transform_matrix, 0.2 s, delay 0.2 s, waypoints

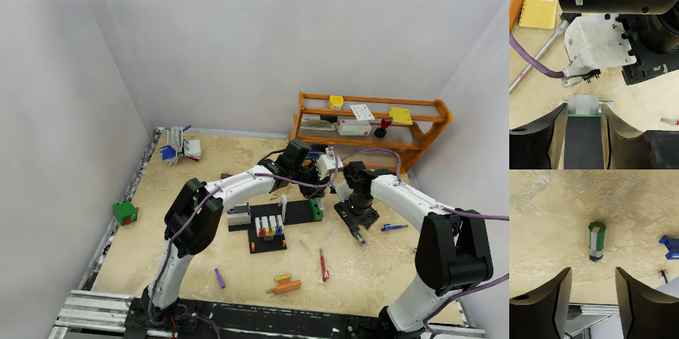R 292 -273 65, 5 -14 -99, 52 -84 14, 46. L 382 -139 149, 18 -85 -49, -98 -21 -1, 34. Camera -83 53 819, 62 4 -79, 8 -100 2
right matrix: 0.854 0.518 0.046 0.292 0.519 -0.844 -0.137 -0.273 -0.032 0.141 -0.989 0.065; gripper: 0.046
left matrix: 0.091 -0.979 0.184 0.382 -0.480 -0.205 -0.853 -0.139 0.873 -0.011 -0.488 0.149; gripper: 0.034

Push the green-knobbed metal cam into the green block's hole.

right matrix: 0.837 0.510 -0.197 0.305 0.497 -0.860 -0.118 -0.274 -0.229 0.001 -0.973 0.066; gripper: 0.045
left matrix: 0.112 -0.976 0.188 0.381 -0.489 -0.218 -0.845 -0.138 0.865 0.002 -0.501 0.144; gripper: 0.016
